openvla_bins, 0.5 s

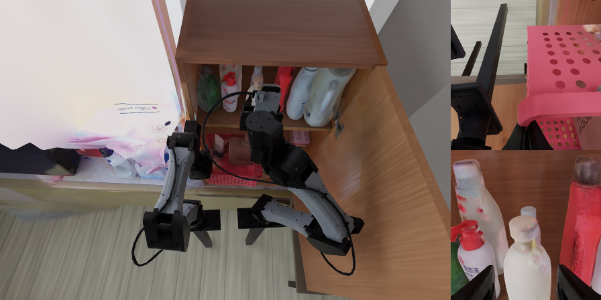R 91 -139 652, 3 -81 58, 100 5 1, 46. L -60 85 888, 32 44 84, 6 -89 44, 3. Camera 972, -1 -46 -89

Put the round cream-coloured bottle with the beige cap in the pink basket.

127 124 121 131 129 130 118 128 128 128 128 128 128 0
